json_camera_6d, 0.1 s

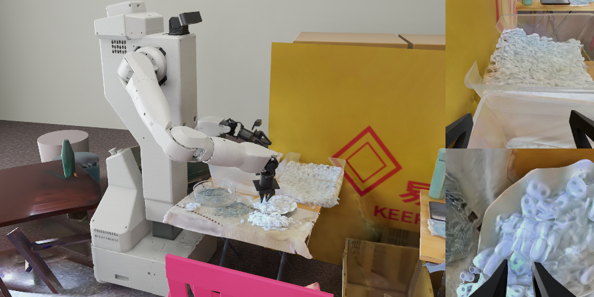R 179 224 1876, -6 82 57, 98 -7 20, 23. L 221 -13 2141, 88 45 -16, -33 33 -88, 89. Camera 902, 0 -94 -34
{"right": {"position": [0.179, 0.224, 1.876], "rotation": [-0.202, -0.572, 0.795, 0.978, -0.069, 0.199], "gripper": 0.023}, "left": {"position": [0.221, -0.013, 2.141], "rotation": [0.344, -0.829, -0.441, -0.327, 0.335, -0.884], "gripper": 0.089}}

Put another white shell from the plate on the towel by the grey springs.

{"right": {"position": [0.176, 0.226, 1.876], "rotation": [-0.200, -0.572, 0.795, 0.978, -0.068, 0.197], "gripper": 0.014}, "left": {"position": [0.221, -0.013, 2.141], "rotation": [0.344, -0.829, -0.441, -0.327, 0.335, -0.884], "gripper": 0.089}}
